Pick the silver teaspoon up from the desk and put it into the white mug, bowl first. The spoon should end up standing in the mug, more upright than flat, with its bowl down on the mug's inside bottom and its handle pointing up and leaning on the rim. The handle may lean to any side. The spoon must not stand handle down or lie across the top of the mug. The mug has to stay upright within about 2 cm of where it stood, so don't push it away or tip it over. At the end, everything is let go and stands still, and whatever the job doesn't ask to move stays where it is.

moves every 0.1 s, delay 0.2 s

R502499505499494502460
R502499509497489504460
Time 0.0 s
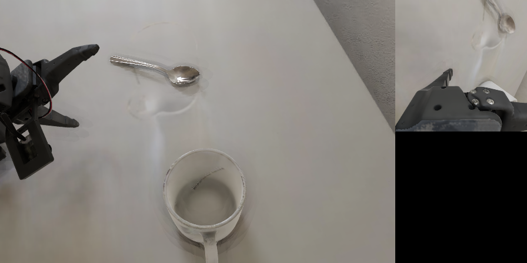C563 R462599304552585503418551474116

R504497513496484504460
R505497515495483505460
R506496516495482505461
R506497517495482505474
R506498517495482505490
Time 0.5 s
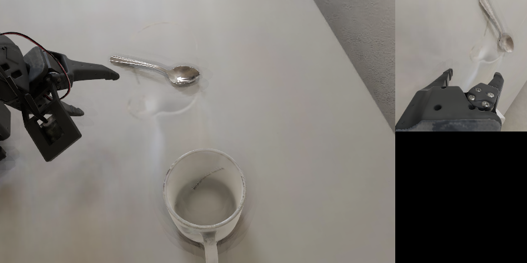C563 R464598310542590509423541451045

R507498517495482505500
R507499518495482505500
R507499518495482504500
R507501519495482504500
R507502519495482505500
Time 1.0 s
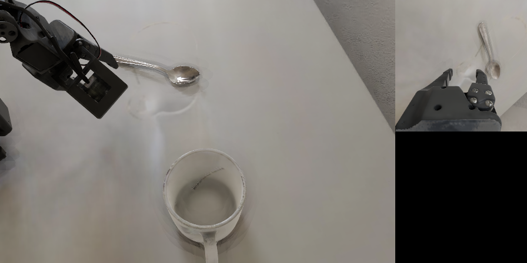C563 R467598318530595511437529428035

R506503518495484505500
R506503516496486504500
R505502513496489503500
R503502510497491503500
R501502507497493503500
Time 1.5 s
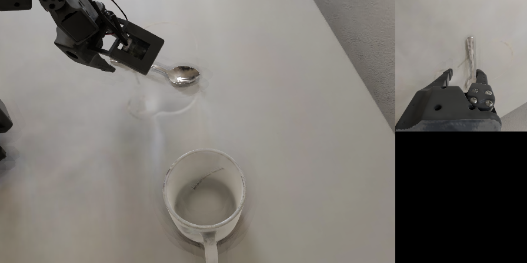C563 R471599327521597511459519411035

R501502506498494502500
R502502506498494502500
R502502506498494502500
R501502506498494502500
R501501504498496502500
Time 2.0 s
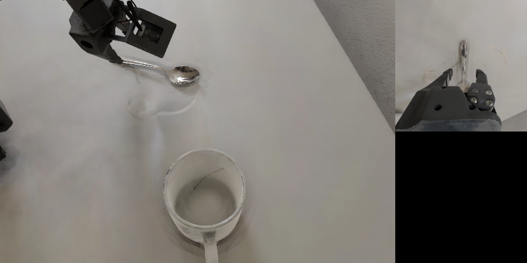C563 R472600332517598510469514406035

R499500501499498502500
hold
hold
hold
R499508501499499502500
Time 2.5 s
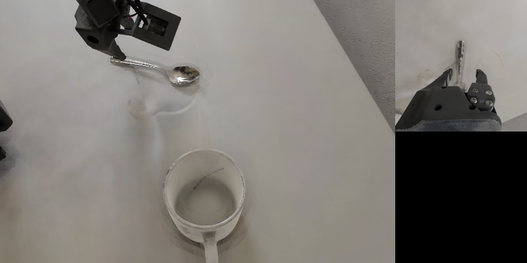C563 R473601333515598509472513405035

R499514502498499502500
R500514502499499502500
R501510502
R500508501500499501500
R500507501
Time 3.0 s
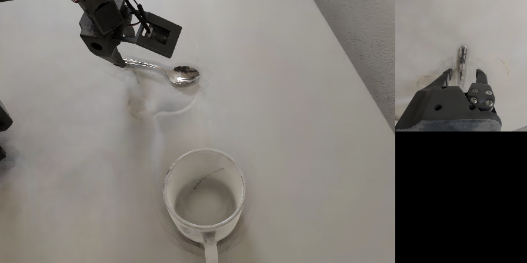C563 R472605333511599506473509404035

R500508500
R500508500
R500508500
R499506499
R498503499500500501464
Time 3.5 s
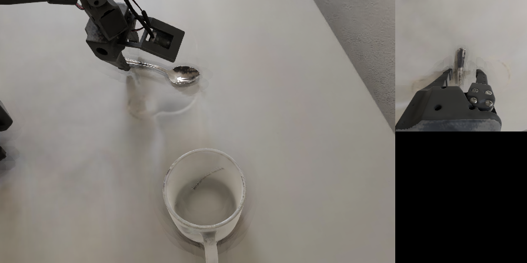C563 R473608334512599507473510404035

R499502499500500500464
R499502499500500500477
R499501500500500500492
R500501499500500500492
R499501499500500501492
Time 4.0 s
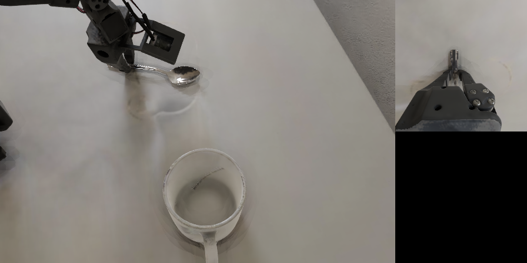C563 R472609334512599507473510404008

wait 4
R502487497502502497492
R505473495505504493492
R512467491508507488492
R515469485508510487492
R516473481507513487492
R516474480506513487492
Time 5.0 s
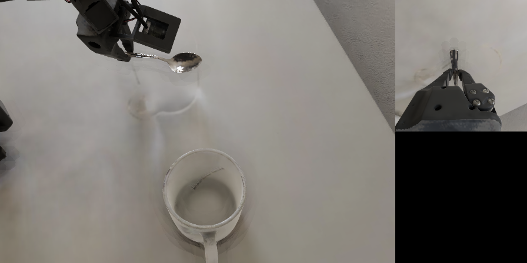C563 R476599331527595515469523408008

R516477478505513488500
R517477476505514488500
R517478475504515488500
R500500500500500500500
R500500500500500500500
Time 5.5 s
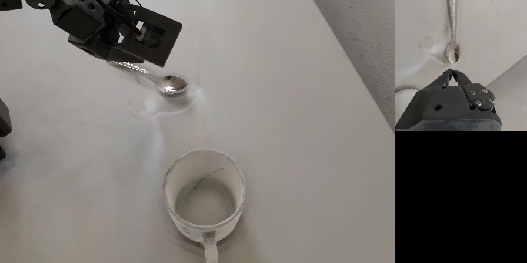C563 R483588321547587515457537418000

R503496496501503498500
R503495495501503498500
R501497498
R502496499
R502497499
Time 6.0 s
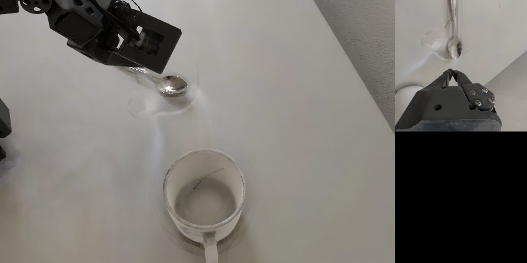C563 R483588320547587514456537419000

R502497498
R496501504500500504535
R490504510499498509535
R486507515498496513527
R483511519497495515508
R484514518497495514500
R487514515496496512500
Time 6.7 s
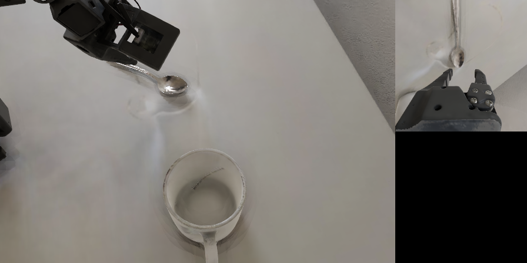C563 R479590323535593513453529417034

R489511511497497509500
R492509510497497506500
R493509508497497506500
R494508507498498505500
R496505506499499503500
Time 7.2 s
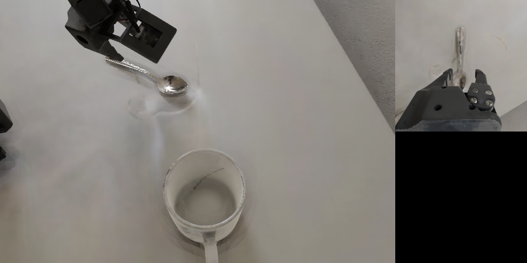C563 R473597329518598509454516413034

R496505505499498503500
R497505505499498503500
R496505506499499503500
R496504506499499503500
R498502504
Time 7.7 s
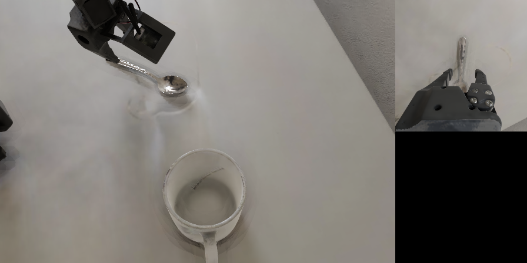C563 R471601331511599506455510411034

R499501502
hold
R500500502
hold
hold
hold
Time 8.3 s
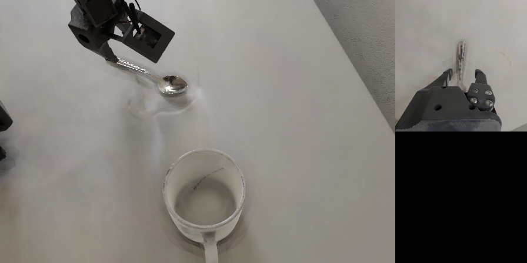C563 R470601332509599505455509411034

hold
hold
hold
R501506500499500501500
R501512500
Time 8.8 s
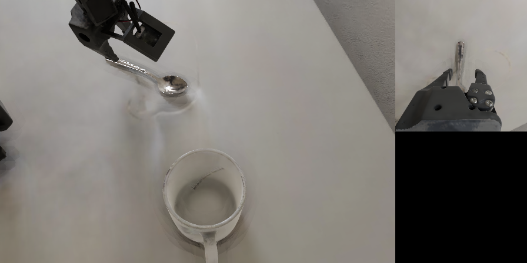C563 R470601332509599505456509411034

R501513500499500501500
R502510500
R501508500
R501507500
R499508499
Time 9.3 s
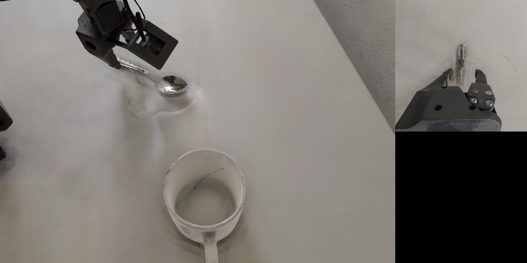C563 R471606332507600503455506411034

R499509498
R499509498
R499506499
R499503499499500501466
R499501499499500501466
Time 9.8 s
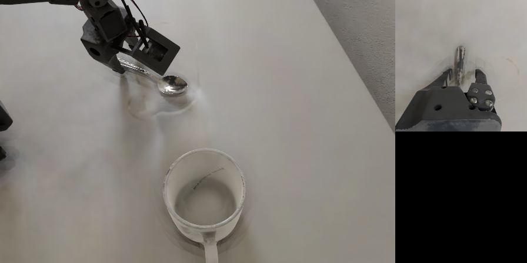C563 R471609333507600504455506411034

R499500499500500500478
R499501499500500500493
R500501499500500500493
R499501499499500501493
hold
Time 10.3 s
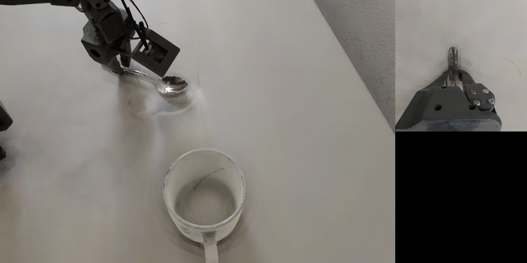C563 R471610333506600503455506411008

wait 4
R503486497503502496493
R506472493506505492493
R511468489508508488493
R514472483508511487493
R515475480507513487493
R516476479506514487493
R517478476505515487493
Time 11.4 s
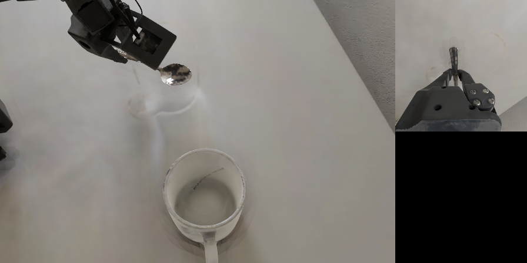C563 R476597328525596513449524418008

R517478475505515487493
R516479473504515487493
R516480472503516487493
R516481472502515487493
R516480471502515486493
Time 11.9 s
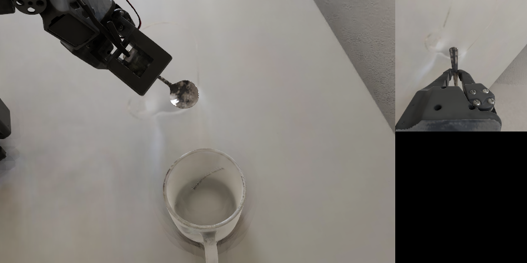C563 R483586316548587510436542435008

R510486482501510491493
R510485481501509490493
R514481474500512487493
R511484480500509489493
R509484480500508489493
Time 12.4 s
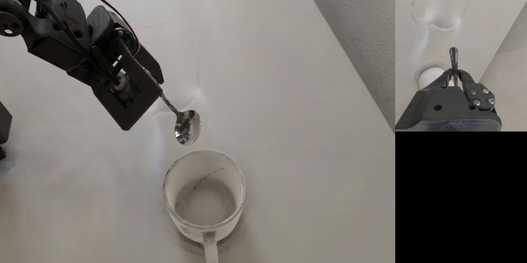C563 R490579302564577498432556452008

R512480473499512487493
R509484479499509490493
R509483479498508488493
R511480471498511485493
R511476467497512482493
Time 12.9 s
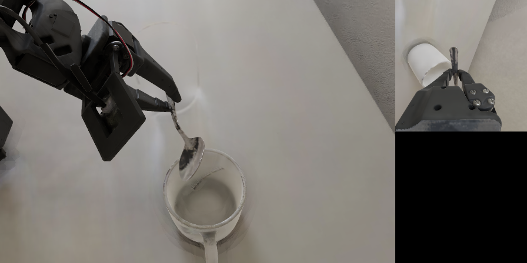C563 R495573293575566489436566460008

R511475470496510482493
R510476474495508481493
R508476476494508481493
R505480482494505481493
R503484487494504482493
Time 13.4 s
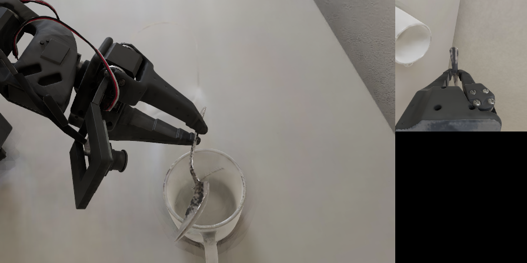C563 R501562280588539472453581465008

R500492494518507482493
R499497497543510480493
R499499498549510481493
R499497499548510481493
R499498500549509481493
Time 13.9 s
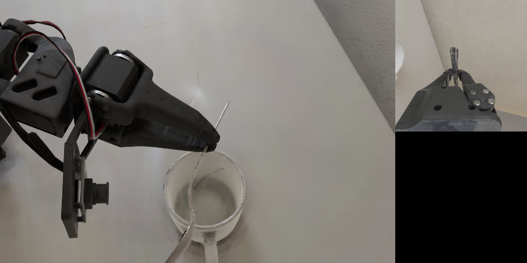C563 R502557275592519467481598504008

R499498499549510481493
R500498499549510482493
R500498500549510482493
R499496500549510481493
R500497500549510482493
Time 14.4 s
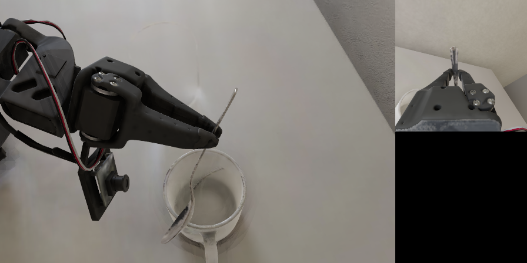C563 R502557274593519467518553583008

R500497500527506490493
R500496500505501497493
R500497500
R500497500
R500497500
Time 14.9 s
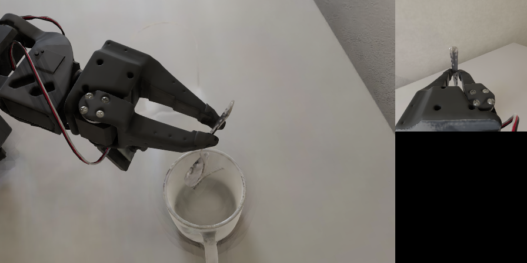C563 R501557274593519467533500594008

R500497500
R500498500
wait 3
R498514503
R495527507500498500493
R496539507501498502493
R498535504
R499531502500499501493
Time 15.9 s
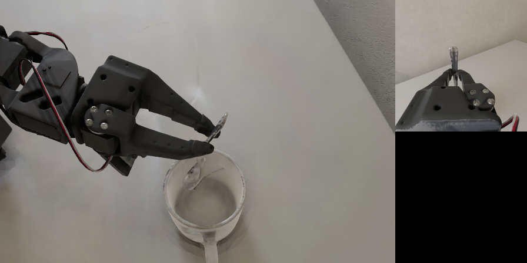C563 R501563275593518468532500595008

R499520502
R499515502
R499517502
R499519502
R499515502
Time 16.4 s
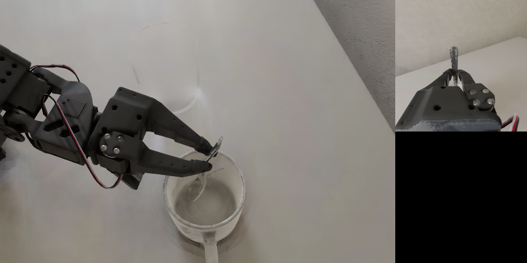C563 R500575276593518469531500595008

R499512502
R499510502
R499509502
R499510502
R499510502
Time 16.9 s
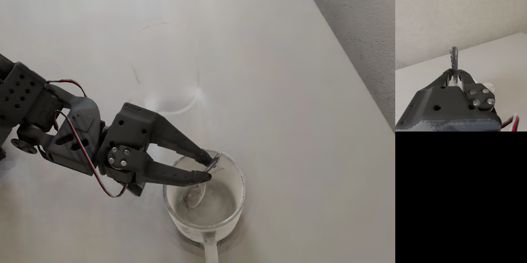C563 R500579276594518470531499595008

R499508502
R499505502
R499502502
R499502502
R499502502
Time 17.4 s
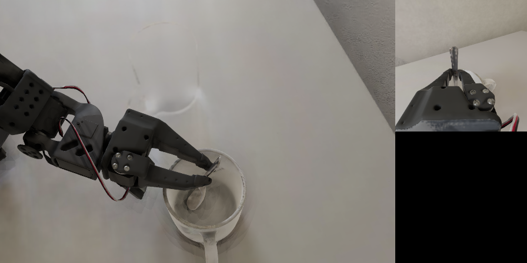C563 R500582276594518470531499595008

R499502501
hold
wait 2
R500500501500500500520
R500500501500500500520
R499500500500500500516
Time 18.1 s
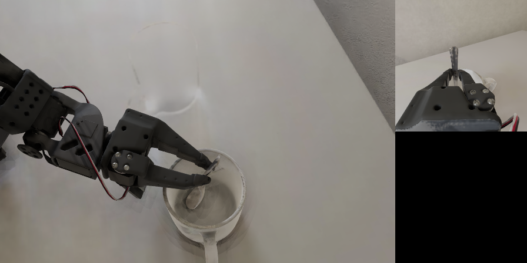C563 R500582276594518470530500595009

hold
hold
hold
hold
R492496502
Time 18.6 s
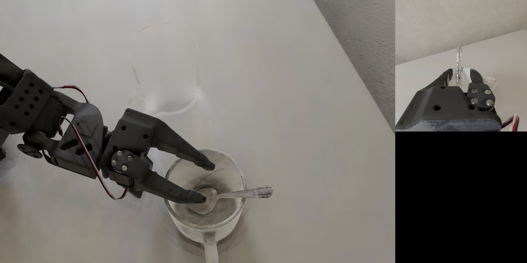C563 R500583276594519470530500595026

R485492504
R480488506
R478487507
R478484506
R479483506
R487490502
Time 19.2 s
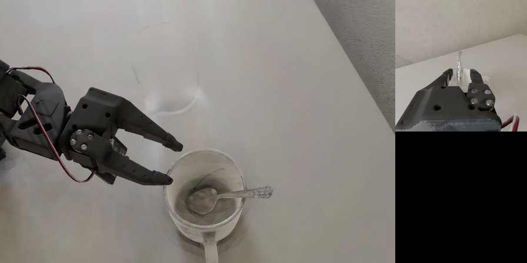C563 R492576279594517471530500595026

R496498500
hold
hold
R500502499
R500502499
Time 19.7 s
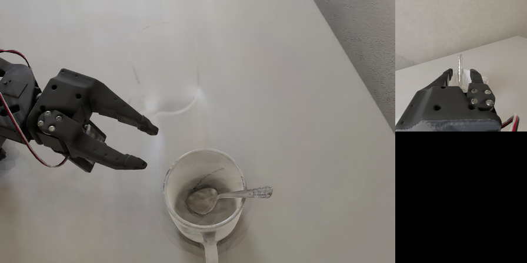C563 R488572281594516471530500595026

hold
hold
hold
hold
hold
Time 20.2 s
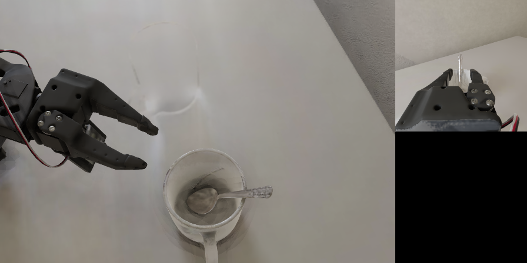C563 R488572281594516471530500595026

hold
hold
hold
hold
hold
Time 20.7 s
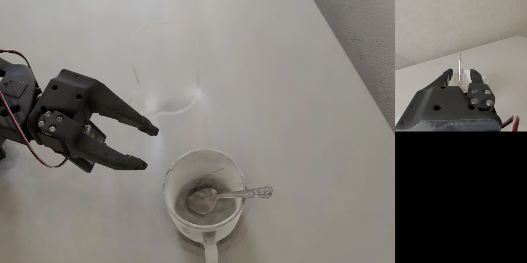C563 R488572281594517471530500595026

done
